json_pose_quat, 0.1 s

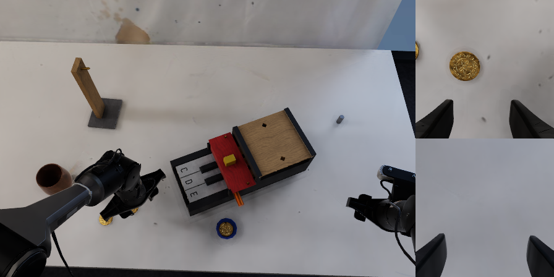R 206 -363 119, 28 -10 -96, -31 -95 1, 70. L 232 184 61, 1 0 -100, 66 -75 0, 49. Camera -7 6 875, 46 2 -89, 3 -100 0
{"right": {"position": [0.206, -0.363, 0.119], "rotation": [0.027, 0.976, -0.157, 0.147], "gripper": 0.070}, "left": {"position": [0.232, 0.184, 0.061], "rotation": [0.001, -0.935, -0.355, -0.004], "gripper": 0.049}}

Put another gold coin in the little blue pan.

{"right": {"position": [0.206, -0.364, 0.119], "rotation": [0.028, 0.976, -0.157, 0.147]}, "left": {"position": [0.233, 0.196, 0.054], "rotation": [0.000, -0.934, -0.358, -0.004]}}
